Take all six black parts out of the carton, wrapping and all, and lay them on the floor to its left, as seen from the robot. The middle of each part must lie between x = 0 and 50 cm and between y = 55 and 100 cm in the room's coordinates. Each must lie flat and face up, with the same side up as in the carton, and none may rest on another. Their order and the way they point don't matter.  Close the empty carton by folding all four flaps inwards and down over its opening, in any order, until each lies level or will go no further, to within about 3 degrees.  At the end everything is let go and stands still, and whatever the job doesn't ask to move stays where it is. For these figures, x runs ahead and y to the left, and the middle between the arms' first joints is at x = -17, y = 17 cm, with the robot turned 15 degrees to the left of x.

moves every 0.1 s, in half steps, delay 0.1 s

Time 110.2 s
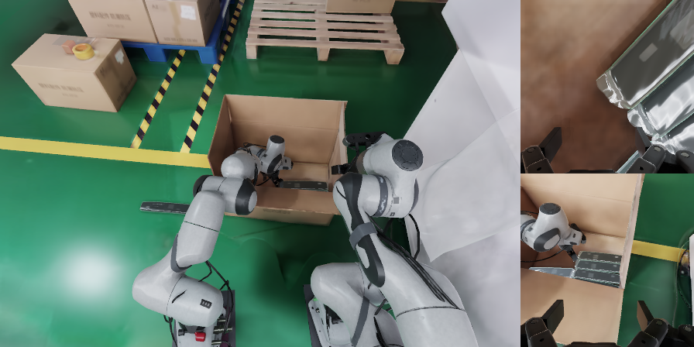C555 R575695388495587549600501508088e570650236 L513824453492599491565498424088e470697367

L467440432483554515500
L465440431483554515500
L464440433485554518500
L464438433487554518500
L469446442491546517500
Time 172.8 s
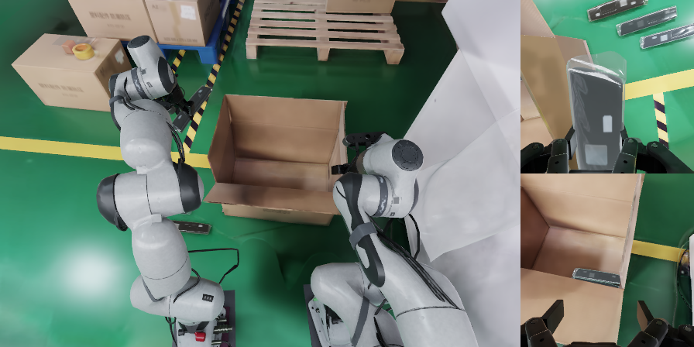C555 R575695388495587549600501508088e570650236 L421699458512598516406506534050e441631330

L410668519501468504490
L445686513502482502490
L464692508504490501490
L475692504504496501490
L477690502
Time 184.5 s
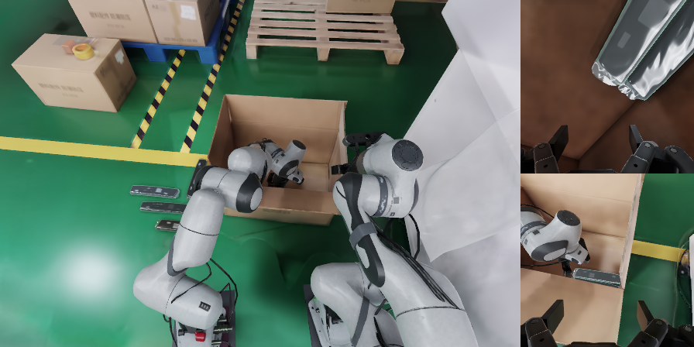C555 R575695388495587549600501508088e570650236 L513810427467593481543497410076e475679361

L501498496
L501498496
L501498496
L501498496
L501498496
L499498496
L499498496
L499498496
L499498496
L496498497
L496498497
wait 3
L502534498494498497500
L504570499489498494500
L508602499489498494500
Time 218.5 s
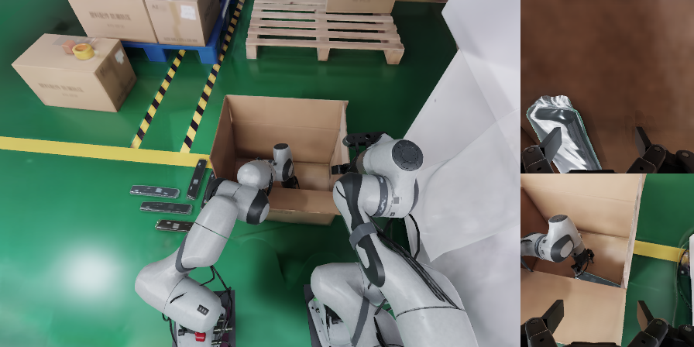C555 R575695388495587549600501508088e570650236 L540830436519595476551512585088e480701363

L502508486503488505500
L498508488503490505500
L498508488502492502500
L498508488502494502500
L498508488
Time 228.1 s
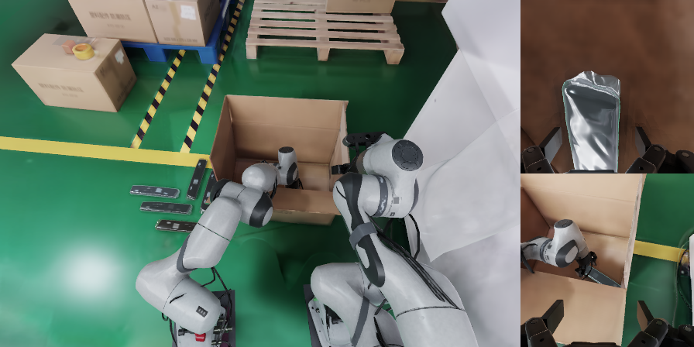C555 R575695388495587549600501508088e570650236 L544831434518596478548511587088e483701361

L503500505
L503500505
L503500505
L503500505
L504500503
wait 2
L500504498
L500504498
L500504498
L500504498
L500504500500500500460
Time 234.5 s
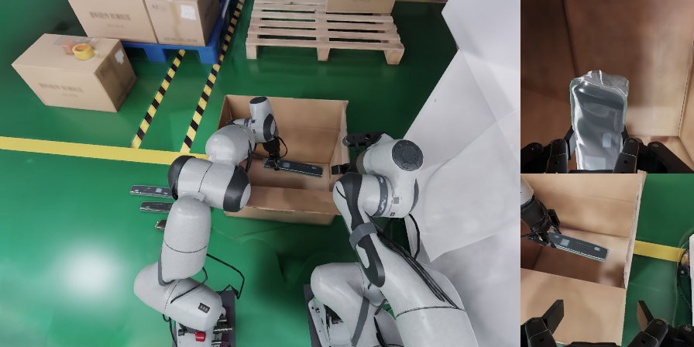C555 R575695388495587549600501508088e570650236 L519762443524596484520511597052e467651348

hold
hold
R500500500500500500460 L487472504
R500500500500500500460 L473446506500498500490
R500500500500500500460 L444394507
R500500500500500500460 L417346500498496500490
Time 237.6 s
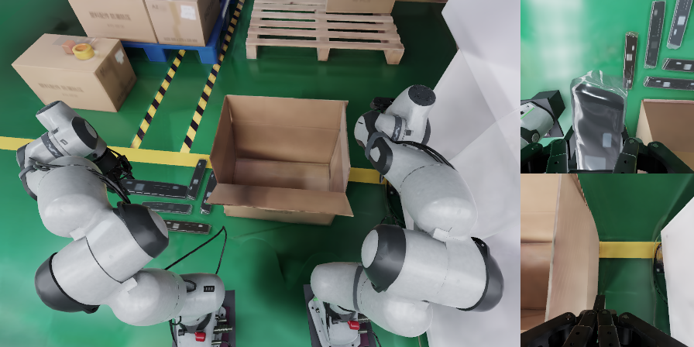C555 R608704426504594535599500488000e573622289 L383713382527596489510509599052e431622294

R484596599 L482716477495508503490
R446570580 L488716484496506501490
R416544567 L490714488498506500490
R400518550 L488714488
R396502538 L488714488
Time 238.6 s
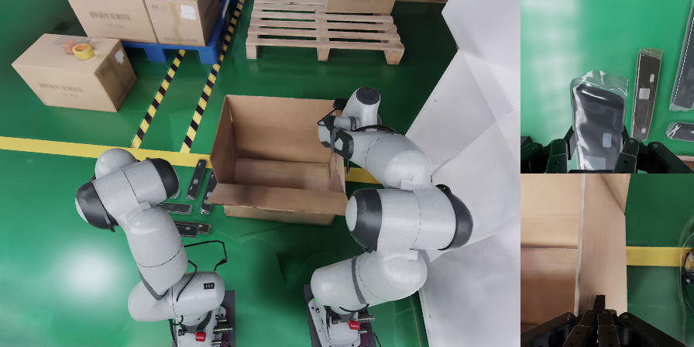C555 R580722444503594534599501489000e570622310 L377791378524596487511510599052e424638336

R415590514 L498690500499506496490e429626596
R429602513 L500664502501504496490e431616572
R440610510 L499642504503504494490
R454608509 L501612504503502494490
R466604509 L503590507503502494490
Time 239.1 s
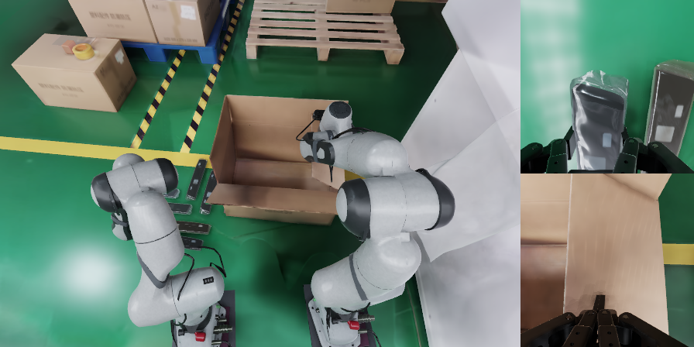C555 R565738446503594534599500489000e566624319 L376823377523596485512513598052e415659354

R470586507 L507566507503502494490
R470572507 L509550508503502494490
R477552506 L509534506505502495490
R483540505 L510524504505502495490
R491524505 L512514502505502495490
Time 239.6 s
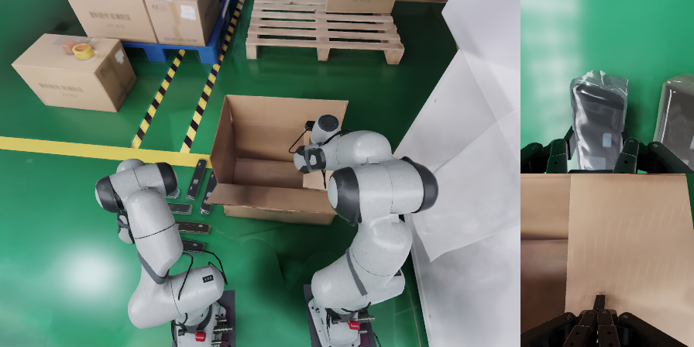C555 R560752447504594533599500489000e564627329 L375834377523596484512513598052e411669358

R495514503 L512508500505502495490
R495506503 L512504500
R495504503 L514504500
R496502501 L514504500
R496504501 L514504500
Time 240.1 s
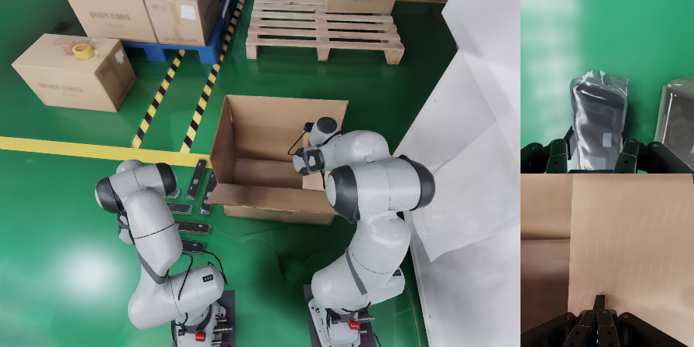C555 R560754447504594534599500488000e564628330 L375835378523596485512512598052e411670358

R496504499 L512502498
L509500495
L505498495
L503496496
L503496496
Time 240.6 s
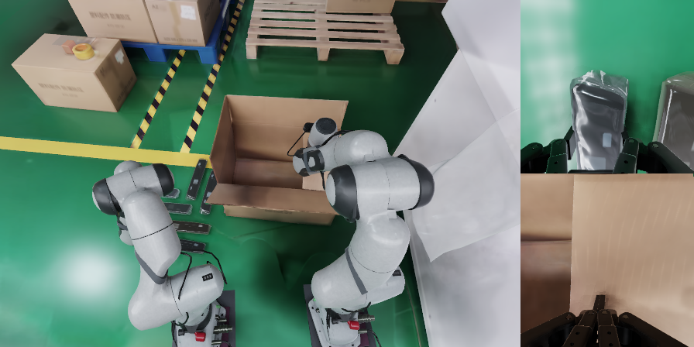C555 R559755448504594534599500488000e564628331 L376836378525596487513510599052e409670358

L504496499
L502496498
L502496498
L500496500
L500494500
L500494500
L500494500
L500496500
L502496500
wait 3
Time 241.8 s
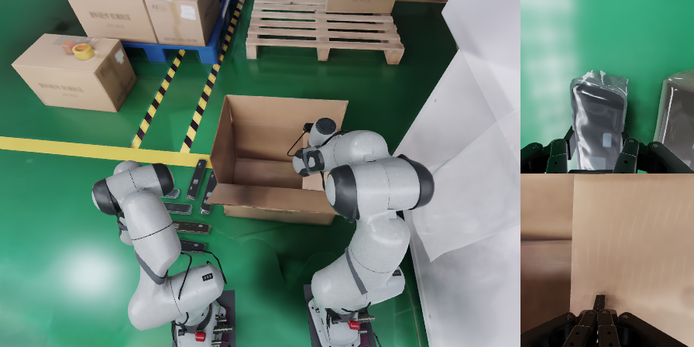C555 R559755447504594534599500488000e564628331 L377836378525596487513510599052e409670357

hold
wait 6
R505484507 L498498500498500502514
R510470514 L498496500498500502514
R522424538502500500500 L498482500498500502514
R537382559504500499500 L500470498498500500509
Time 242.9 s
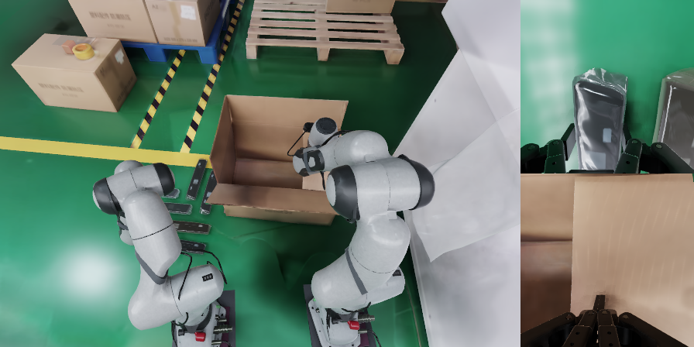C555 R559753448504594535599500488000e564628330 L377835378525596486514511598061e410669357

R540350576 L500432498
R539336582502498500500 L503398496
R528334586502498500500 L508340503498498498500
R520340588 L512296510498498500500
R513348593500496500500 L518268527500500502500
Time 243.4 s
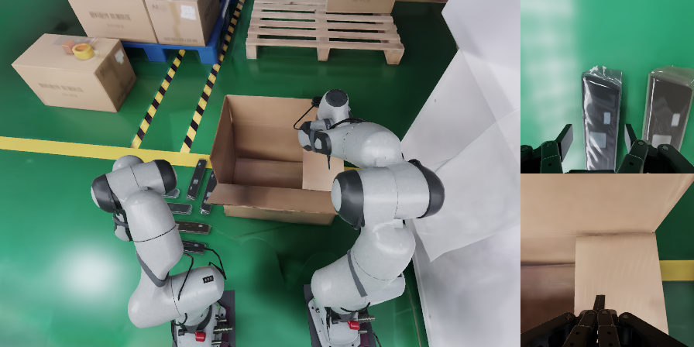C555 R566727462506592540599500486000e566626326 L375822380523597487513510599066e415659353

R508352599 L525258543501500504500
R511372619 L528264561503500507500
R511392642496496501500 L528274574504500511500
R514434673496494501500 L525284583504500515500
R516468695496494501500 L518292588503500517500
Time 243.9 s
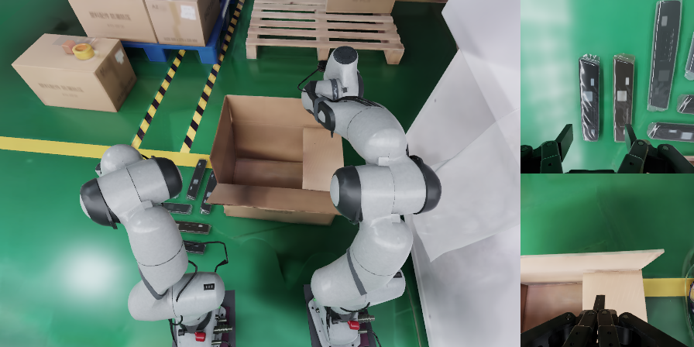C555 R569698478507590542599500485000e566628331 L377780393518598492513506599066e427636334

R512534682496494501500 L511294593503498517500
R507582663496494501500 L502294598503498519500
R500612611495494503500 L501296602503498521500
R493620566495494503500 L503298606502498523500
R485580506497492504500 L544330615501498520500
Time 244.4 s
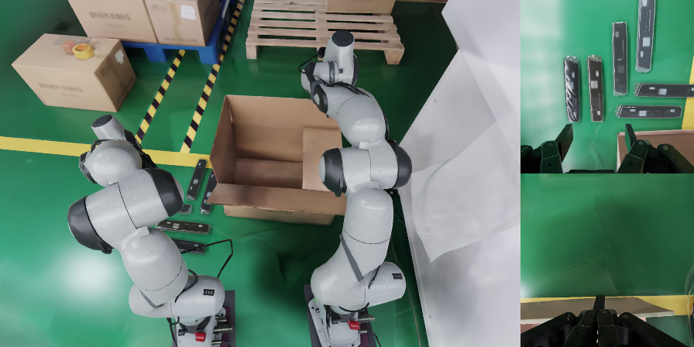C555 R573705501507591541599499485000e565642353 L383742413509600499513499599066e433627319

R480538460499492504500 L581362623497498518500
R474522398499492504500 L626416622493498515500
R469522347499494504500 L652458621492498513500
R469554331500494502500 L660488620490496512500
R472586329 L662502622490496512500
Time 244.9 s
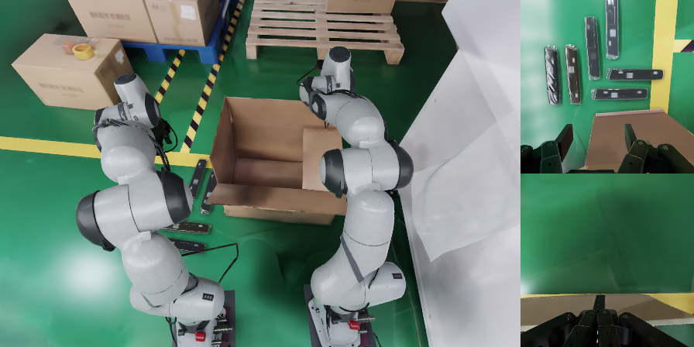C555 R571715495506591541599500486000e565640350 L407719435505600503514496599066e438627319

R476608342 L662504624490496511500
R482618355 L663504629492496509500
R486622378 L641502617493494507500
R489622397 L618504607495494507500
R494610424 L593506572495494507500
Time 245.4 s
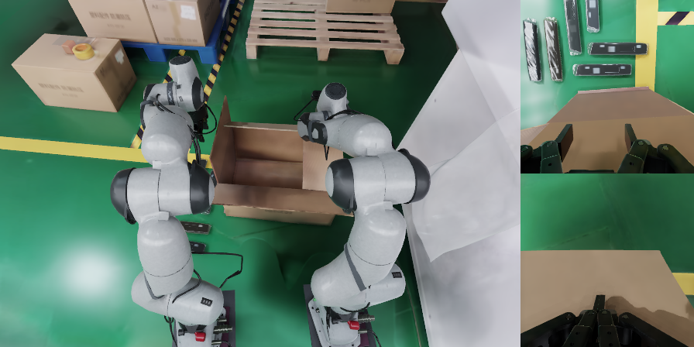C555 R567735471505591540599500488000e565631336 L442718454503600502515498599066e447633332

R497600447 L582508544495494505500
R501578470 L590516519495494503500
R502564488 L601524505495494503500
R504550501 L608542500495494503500
R503540507 L610560498495496503500
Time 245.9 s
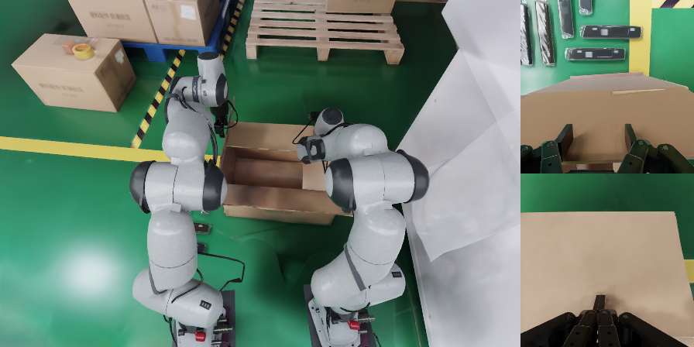C555 R566751462504591540599500488000e565631337 L463719458502600501514499599066e453637338

R505526509 L599580500497496504500
R504516511 L591596503499496504500
R504510511 L576610507501494504500
R505506509 L568618507501494504500
R505506509 L547612508501494504500
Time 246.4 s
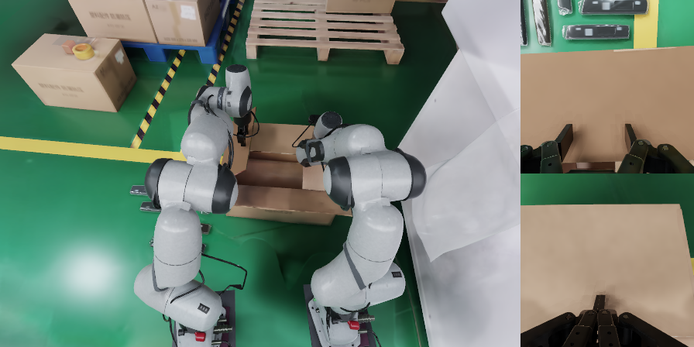C555 R565754461504591540599500488000e564632339 L483732455502600499515501599066e460640340

R505506509 L533604510
R503506509 L518588513
R503506509 L508574513e503526529
R501504508 L502558514e498522526
R501502508 L497550516
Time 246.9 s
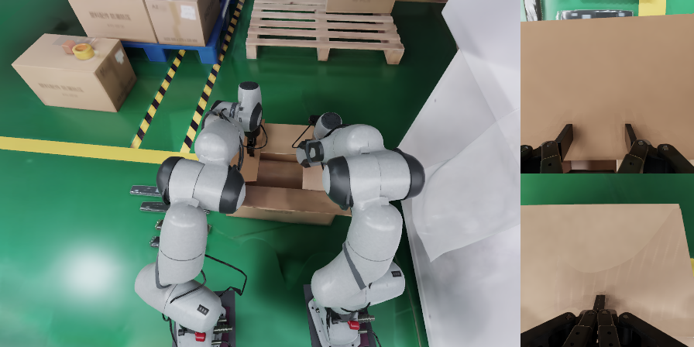C555 R566755462505591540599500488000e564632340 L491748454501600499514501599066e464644343

R501500506 L491542517
R501500504 L489540518
L499540516
L510540514
L508534515
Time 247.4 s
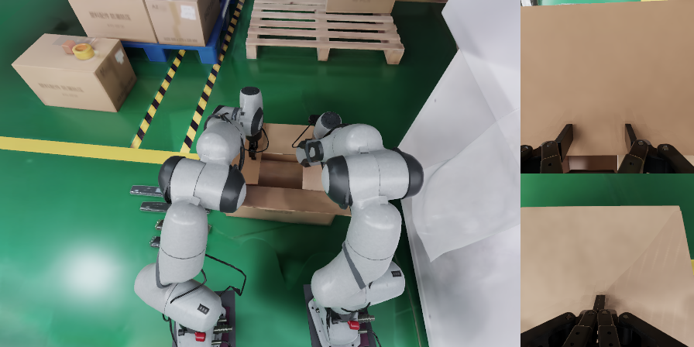C555 R566755463505591541599500488000e564633340 L493753454502600498513501599066e464645344

L501528516
L493520517
L491520517
L491520517
L491520517
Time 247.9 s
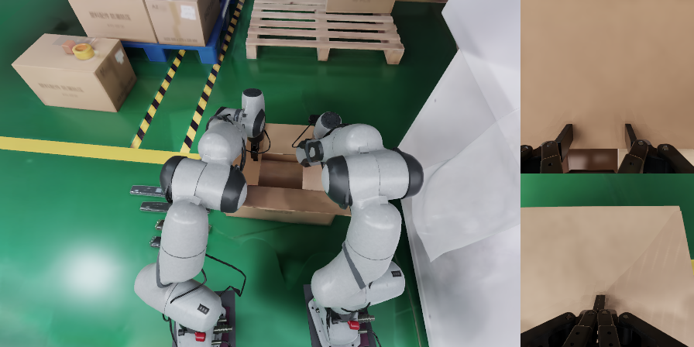C555 R566755463505591541599500488000e564633340 L494754454502600499513501599066e465646345

L489518516
L489518514
L489518514
L489518514
L489518514
R500482498498500500540 L490502512500500502460
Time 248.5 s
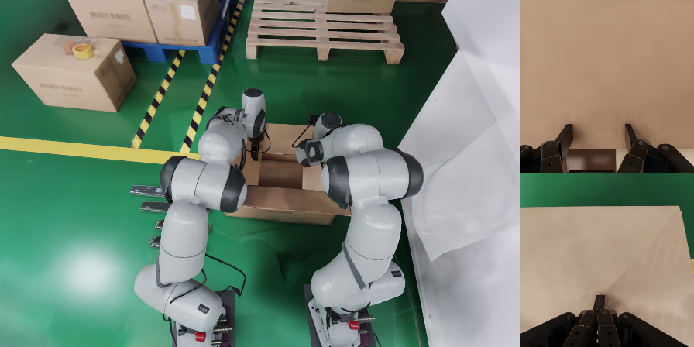C555 R566755463505591541599500488000e564633340 L495754454501600499512501599066e464646345

R500466498498500500540 L490486512500500502460
R501426496498500500540 L491444492500504502460
R500390490498500502540 L493402466497508504460
R501366472500498502540 L497384418497516504460
R502354454500496500540 L501376374496522501465
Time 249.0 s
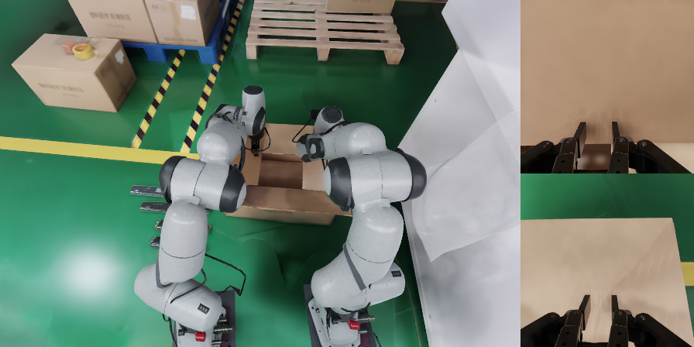C555 R566747464505591541599500487033e564631336 L495750455501600501513499599030e464644343

R505364424500494500540 L499388336496526501474
R507380400500490500540 L497402313494530501484
R509404374500488500533 L492412302493532503493
R512422356500486500525 L491418300495534503500
R514436344500486500516 L489422299496534501500
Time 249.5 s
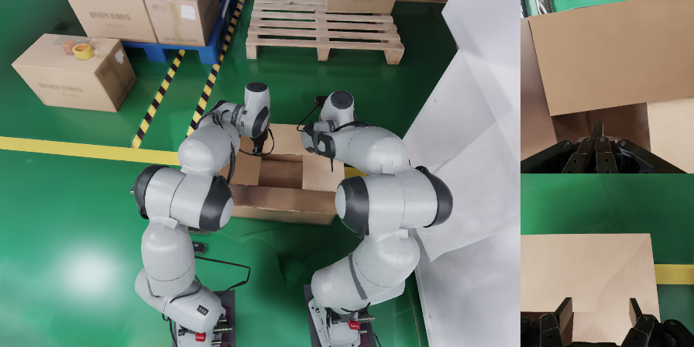C555 R567723456504590543599501489075e567624317 L499732434501600501527499596000e457631324

R515442338502484500508 L486424301498534502500
R513444336502484498500 L483436298498532502500
R513446334504484499500 L479448298498532502500
R513446336504484499500 L475470297498530502500
R513446336504484501500 L471488298498530502500
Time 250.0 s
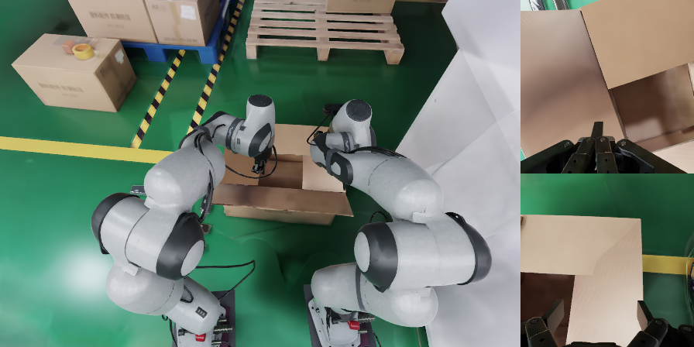C555 R570712433502589545600501495088e571622290 L501721403501600500544500590000e446622300

R513446338504484501500 L468506300498528502500
R512446340506484499500 L466516302500528500500
R512448342508484499500 L468548328500524500500
R512450344508484499500 L472576353500522498500e436526396
R509458360508484499500 L479598407501514496500e471514444
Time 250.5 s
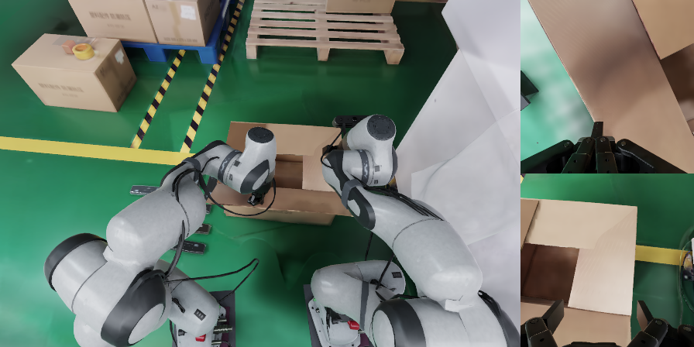C555 R573701408499589546600501501088e574632260 L499725372498600499556502583000e434622279

R508464378508486499500 L488610451501510494500
R505478408506488499500 L497570504499506494500
R504488430504490499500 L503526543497504493500
R502498452502490498500 L511458579497504495500
R501502468502492498500 L515408602497502495500
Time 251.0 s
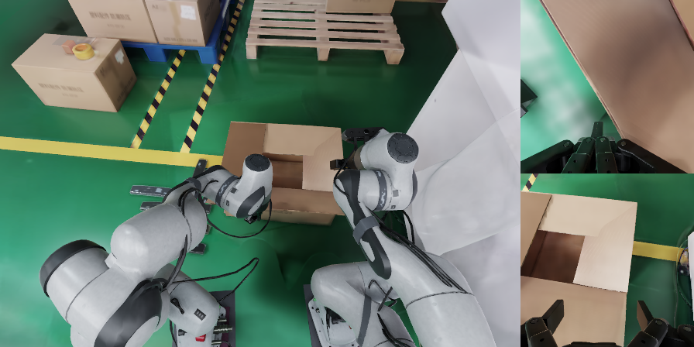C555 R574694391496587549600501505088e576647239 L497739367499600501559500580000e434623277

R502506478500492498500 L519386627496502497500
R503508484500494498500 L520382647
R502508488500494498500 L517406663494504501500
R504508488 L516430671491506505500
R504508488 L517464679491506505500
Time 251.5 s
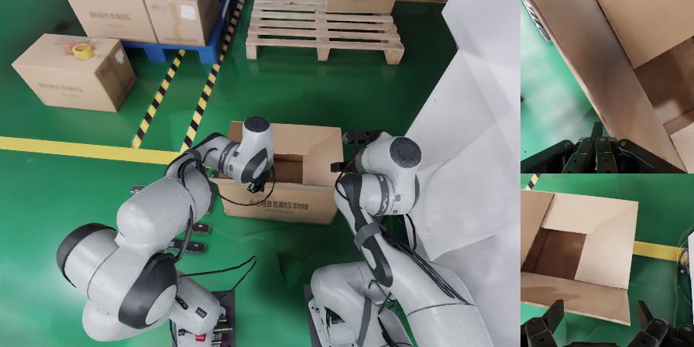C555 R574694389496587549600501506088e576650236 L501721390503600504558496581000e440622287

R502506490 L516488683491506507500
R501504492 L516518673491504507500
R499500496 L516538663491504507500
L514558646491504505500
L514572634491506503500
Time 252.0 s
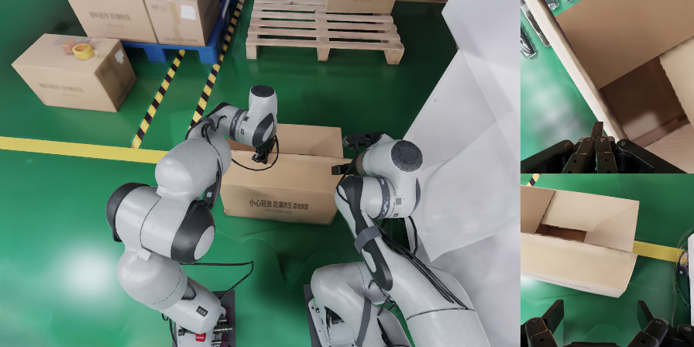C555 R575695388496587550600500508088e576651235 L504721420501600503559497581000e452625311

L513588618491506503500
L515598608494504499500
L514594587494504497500
L513586567497504495500
L511566546497504495500
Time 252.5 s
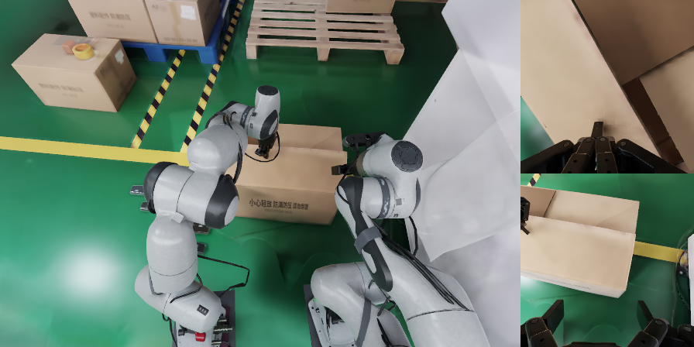C555 R575695387496587550600500509088e576652235 L505739438498600500559501581000e462635331

L509548534497502495500
L508532524
L507522519499502496500
L506516523499504494500
L506514527499504494500
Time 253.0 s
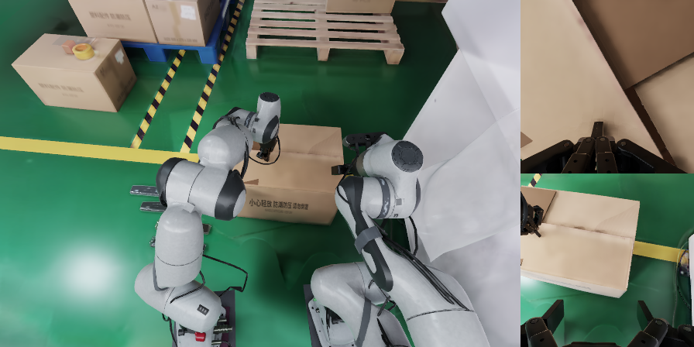C555 R575695387495587550600501508088e576652235 L506750443498600500559502581000e465640338

L505514529499502494500
L505518529
L504518523
L503518519
L502518514
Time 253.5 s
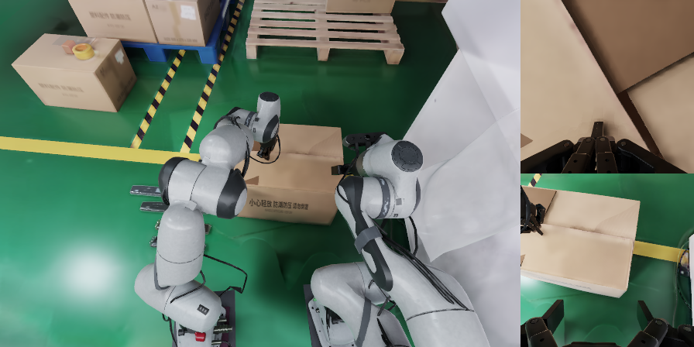C555 R575695388495587550600501508088e576652235 L507751446499600501559500581000e465642340

L502518514496504497500
L502518512496504497500
L502518512496504497500
L500518510496504497500
L500518510496504497500
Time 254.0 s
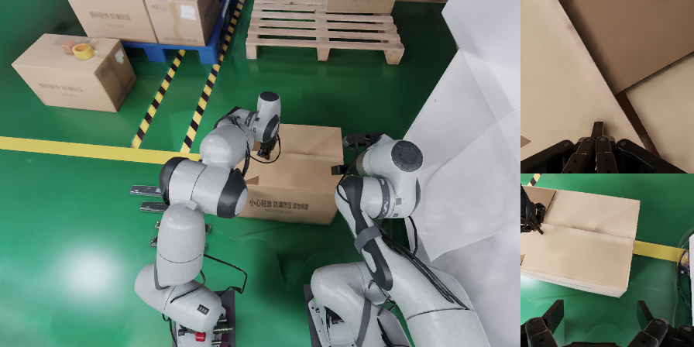C555 R575695388495587549600501508088e575651235 L507751446499600501559500581000e465642340

L500518510496504497500
L500518510496504497500
L500518510
L500518510
L500502510496502497540
L500486510496502497540
L499448508496502497540
